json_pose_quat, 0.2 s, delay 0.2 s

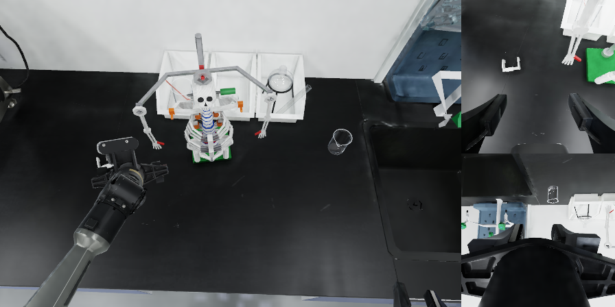R 209 -331 268, 85 -15 -50, 15 99 -4, 33. L 472 235 172, 58 24 -78, 27 -96 -9, 79. Camera 170 -13 839, 47 2 -88, 4 -100 0
{"right": {"position": [0.209, -0.331, 0.268], "rotation": [0.498, 0.059, 0.864, -0.054], "gripper": 0.033}, "left": {"position": [0.472, 0.235, 0.172], "rotation": [0.087, -0.935, -0.117, -0.323], "gripper": 0.079}}

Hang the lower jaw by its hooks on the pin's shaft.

{"right": {"rotation": [0.498, 0.058, 0.863, -0.055], "gripper": 0.034}, "left": {"position": [0.493, 0.289, 0.122], "rotation": [0.073, -0.947, -0.151, -0.274]}}
